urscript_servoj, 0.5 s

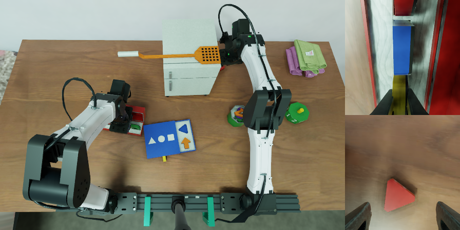R joints 3 153 144 -58 -3 -6, 600 -217 62, 38 6 -92, 16 -99 0, 59. L joints -9 99 57 -45 -2 -88, 295 215 49, 5 3 -100, 98 -17 5, 12. Camera 67 33 794, 34 -1 -94, 0 -100 1
servoj([0.0580, 2.6747, 2.5084, -1.0070, -0.0460, -0.1058]) # right
rq_move(90) # right
servoj([-0.1579, 1.7308, 1.0006, -0.7875, -0.0310, -1.5444]) # left
rq_move(222) # left

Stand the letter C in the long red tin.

servoj([0.0779, 2.6798, 2.3909, -0.8920, 0.0116, 0.0508]) # right
rq_move(88) # right
servoj([-0.1576, 1.7095, 1.0208, -0.8180, -0.0236, -1.5434]) # left
rq_move(192) # left
